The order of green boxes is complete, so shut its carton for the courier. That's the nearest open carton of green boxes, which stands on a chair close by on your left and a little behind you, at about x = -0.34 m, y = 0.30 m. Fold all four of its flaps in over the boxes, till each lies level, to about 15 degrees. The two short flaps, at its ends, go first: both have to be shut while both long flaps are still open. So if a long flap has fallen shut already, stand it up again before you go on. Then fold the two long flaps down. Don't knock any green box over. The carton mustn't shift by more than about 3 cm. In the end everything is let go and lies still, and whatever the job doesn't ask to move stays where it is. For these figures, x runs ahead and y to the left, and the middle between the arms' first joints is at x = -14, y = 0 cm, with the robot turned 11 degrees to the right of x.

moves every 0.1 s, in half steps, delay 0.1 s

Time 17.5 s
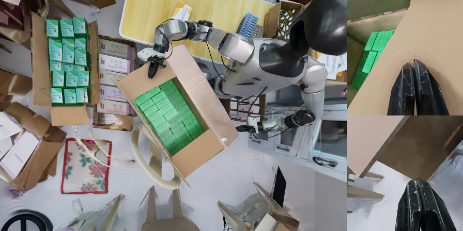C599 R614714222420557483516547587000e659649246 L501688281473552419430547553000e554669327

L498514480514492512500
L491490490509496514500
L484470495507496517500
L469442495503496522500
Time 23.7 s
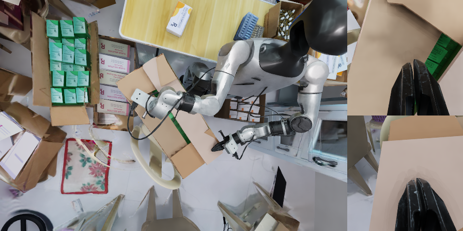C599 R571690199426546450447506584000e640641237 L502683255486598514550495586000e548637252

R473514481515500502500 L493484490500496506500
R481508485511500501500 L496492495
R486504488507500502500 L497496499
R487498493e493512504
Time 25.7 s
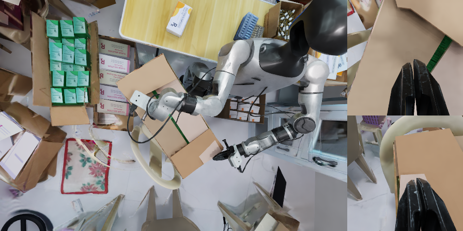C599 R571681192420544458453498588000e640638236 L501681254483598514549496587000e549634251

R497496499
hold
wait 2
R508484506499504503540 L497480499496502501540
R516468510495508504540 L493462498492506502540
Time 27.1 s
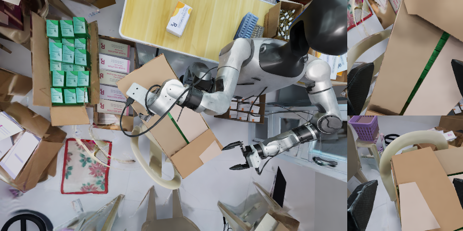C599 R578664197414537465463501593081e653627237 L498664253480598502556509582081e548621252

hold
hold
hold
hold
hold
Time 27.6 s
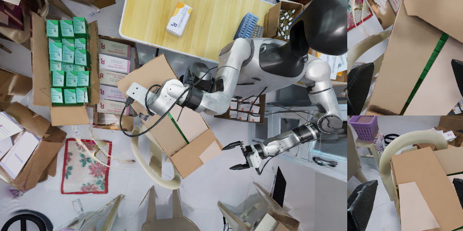C599 R578664197414537465463501593081e653627237 L498663254480598503556509582081e548621252

hold
hold
hold
hold
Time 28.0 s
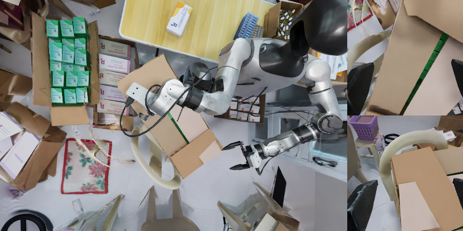C599 R578664197414537465463501593081e653627237 L498663254480598503556509582081e548621252

hold
hold
hold
hold
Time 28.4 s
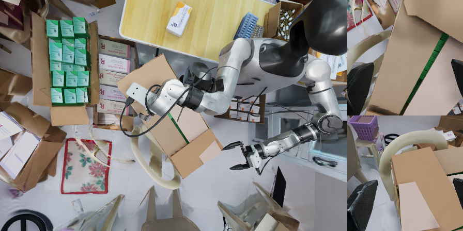C599 R578664197414537465463501593081e653627237 L498663253480598503556509582081e548621252

hold
hold
hold
hold
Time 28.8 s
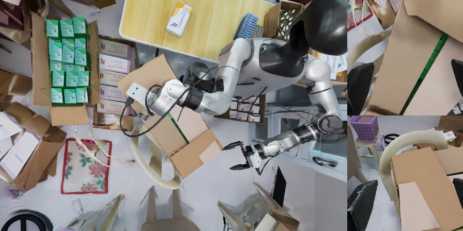C599 R578664197414537465463501593081e653627237 L498663253480598503556509582081e548621252

done
